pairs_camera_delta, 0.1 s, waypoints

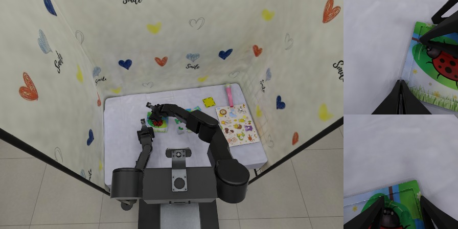R -139 3 1427, -63 18 75, 31 -83 46, 52. L -173 100 1385, -14 -28 95, 98 -19 9, 3. Camera 1271, -2 -49 -87

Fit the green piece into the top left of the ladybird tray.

R: position x=+6 y=+4 z=-1 rotation rx=-0.5 ry=+0.0 rz=+0.6 grip=-44 | L: grip=-1
